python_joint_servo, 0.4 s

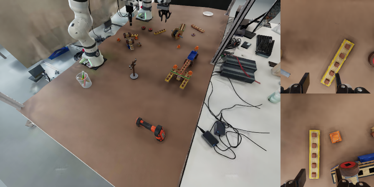R joints 22 17 61 -126 -21 132 62, 68 11 160, 1 -1 -100, 59 -81 2, 53. L joints -9 -6 -31 -146 -3 141 54, 350 249 154, 0 1 -100, -100 0 0, 46. Camera 821 -1087 765, -29 48 -83, 87 49 -2
right.servo_j([0.384, 0.304, 1.072, -2.194, -0.373, 2.297, 1.077])
right.gripper.move(0.053)
left.servo_j([-0.161, -0.105, -0.539, -2.549, -0.055, 2.461, 0.934])
left.gripper.move(0.046)

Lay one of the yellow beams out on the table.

right.servo_j([0.542, 0.447, 0.929, -2.171, -0.526, 2.385, 1.236])
right.gripper.move(0.054)
left.servo_j([-0.161, -0.098, -0.540, -2.545, -0.053, 2.461, 0.932])
left.gripper.move(0.045)
